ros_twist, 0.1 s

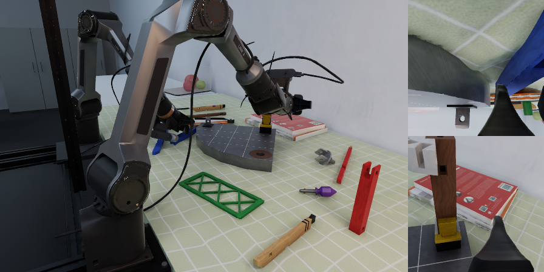R 522 -97 150, 81 52 -27, 56 -82 9, 43. L 287 149 38, 58 42 -70, -58 82 2, 30. Camera -46 -676 337, 42 84 -34, 89 -45 0

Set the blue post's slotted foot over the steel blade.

right_twist: {linear: {x: 0.001, y: -0.004, z: -0.004}, angular: {x: 0.03, y: -0.03, z: 0.00}}
right_gripper: {position: 0.044}
left_twist: {linear: {x: 0.023, y: 0.013, z: -0.025}, angular: {x: 0.03, y: 0.02, z: -0.02}}
left_gripper: {position: 0.030}
